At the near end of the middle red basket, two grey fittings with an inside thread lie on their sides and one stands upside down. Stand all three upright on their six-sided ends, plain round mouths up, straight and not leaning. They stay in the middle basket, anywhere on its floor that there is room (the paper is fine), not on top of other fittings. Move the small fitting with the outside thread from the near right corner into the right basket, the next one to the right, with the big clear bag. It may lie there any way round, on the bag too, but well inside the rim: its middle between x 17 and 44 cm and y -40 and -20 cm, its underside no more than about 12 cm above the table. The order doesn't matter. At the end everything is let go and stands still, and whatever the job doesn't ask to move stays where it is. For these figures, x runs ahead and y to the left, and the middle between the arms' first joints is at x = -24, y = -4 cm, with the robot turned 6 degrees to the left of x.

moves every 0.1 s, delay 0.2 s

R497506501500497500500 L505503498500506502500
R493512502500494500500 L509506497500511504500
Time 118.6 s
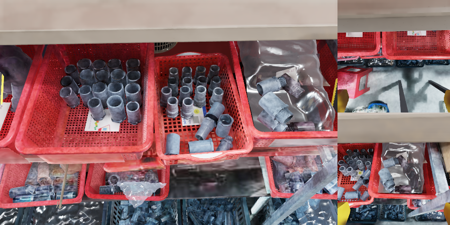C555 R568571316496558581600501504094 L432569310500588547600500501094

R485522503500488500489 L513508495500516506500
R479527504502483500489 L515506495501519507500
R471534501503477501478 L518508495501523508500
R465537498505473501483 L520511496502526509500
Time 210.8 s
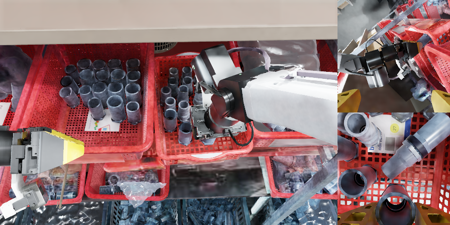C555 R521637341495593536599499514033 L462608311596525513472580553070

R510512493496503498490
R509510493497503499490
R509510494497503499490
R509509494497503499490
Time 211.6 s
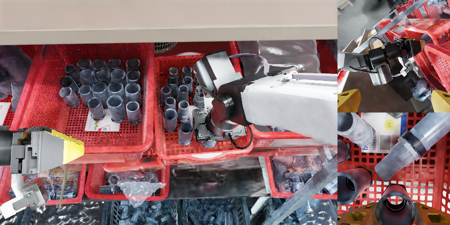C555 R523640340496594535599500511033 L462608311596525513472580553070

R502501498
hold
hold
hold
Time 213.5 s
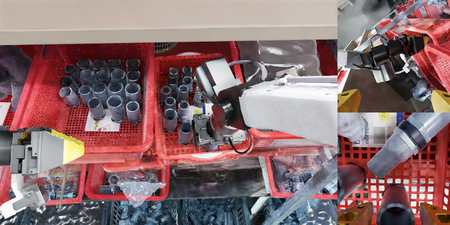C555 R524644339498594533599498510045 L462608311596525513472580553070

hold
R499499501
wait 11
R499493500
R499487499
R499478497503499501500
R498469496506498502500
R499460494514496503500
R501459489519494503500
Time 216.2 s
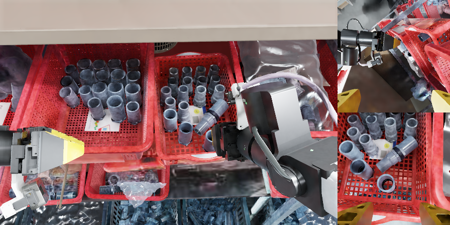C555 R533621328488572569599502516045 L462608311596525513472580553070

R522492464507495500500
R517497468505495500500
R510501475504495499500
R506503480503495499500
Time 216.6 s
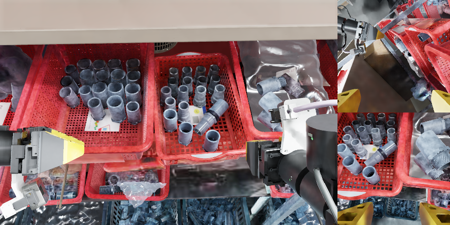C555 R544613317489561578599501514045 L462608311596525513472580553070

R501506486501495499500
R499508491499496499500
R497509493499496499500
R497509494498497500500
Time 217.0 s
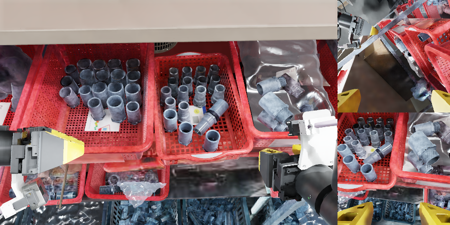C555 R547611313488557581599500515045 L462608311596525513472580553070

R498510494498497500500
R497509494498497500500
R498508495498497500500
R499504497
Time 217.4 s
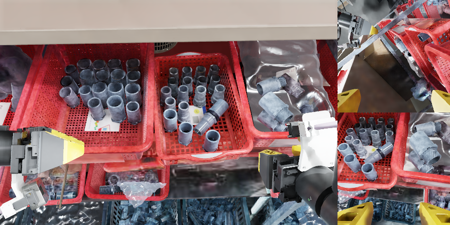C555 R547611312488557581599500515045 L462608311596525513472580553070

hold
hold
hold
hold
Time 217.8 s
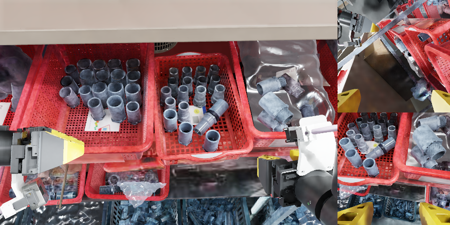C555 R547613311486559580598500518045 L462608311596525513472580553070

hold
hold
hold
hold
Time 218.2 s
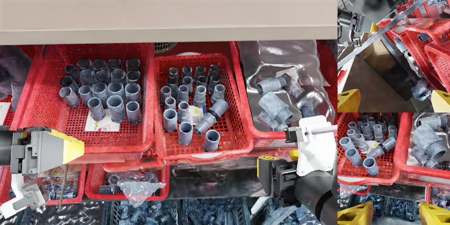C555 R547613311485559580598500518045 L462608311596525513472580553070

hold
hold
hold
hold
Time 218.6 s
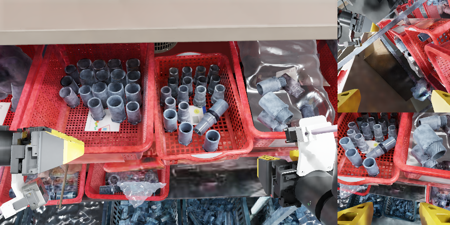C555 R547614311485559579598500518045 L462608311596525513472580553070

hold
hold
hold
hold
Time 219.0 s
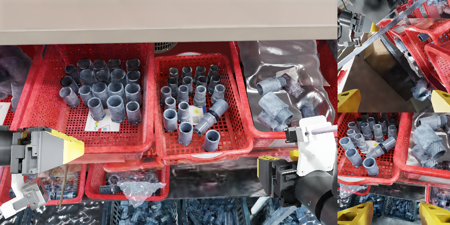C555 R547614311485559579598500518045 L462608311596525513472580553070

done
